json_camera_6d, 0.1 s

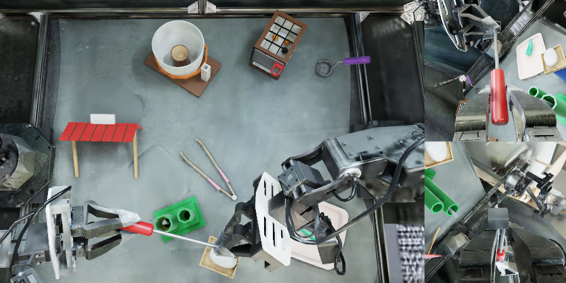R 13 158 501, -62 62 49, -14 52 -84, 5. L -121 126 507, 95 2 31, -20 81 55, 18. Camera 845, 2 -21 -98
{"right": {"position": [0.013, 0.158, 0.501], "rotation": [0.775, 0.587, 0.234, -0.144, 0.525, -0.839], "gripper": 0.005}, "left": {"position": [-0.121, 0.126, 0.507], "rotation": [0.239, 0.586, -0.774, -0.196, 0.810, 0.552], "gripper": 0.018}}

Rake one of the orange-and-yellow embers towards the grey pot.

{"right": {"position": [0.014, 0.158, 0.501], "rotation": [0.774, 0.588, 0.235, -0.144, 0.526, -0.838], "gripper": 0.000}, "left": {"position": [-0.121, 0.126, 0.506], "rotation": [0.239, 0.586, -0.774, -0.196, 0.810, 0.552], "gripper": 0.000}}
